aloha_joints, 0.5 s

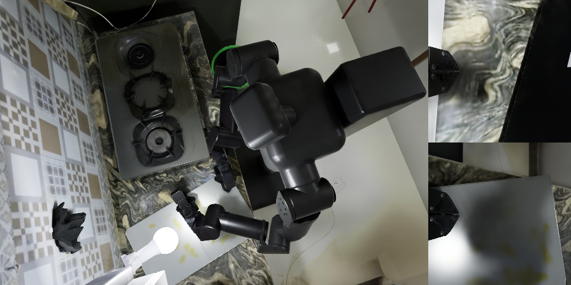R joints -9 -23 69 -114 18 52 36, 168 110 26, -1 55 -84, 100 2 0, 0. L joints -8 25 -31 -95 -20 33 -54, 393 70 19, 17 -53 -83, -96 -29 -1, 0. Camera 256 168 1394, -7 -21 -97, -96 30 0
[-0.148, 0.432, -0.541, -1.654, -0.342, 0.583, -0.934, 0.00, -0.151, -0.410, 1.200, -1.981, 0.314, 0.916, 0.633, 0.00]

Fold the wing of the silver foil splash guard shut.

[-0.083, 0.458, -0.472, -1.701, -0.331, 0.637, -0.899, 0.00, -0.149, -0.415, 1.198, -1.975, 0.319, 0.929, 0.630, 0.00]
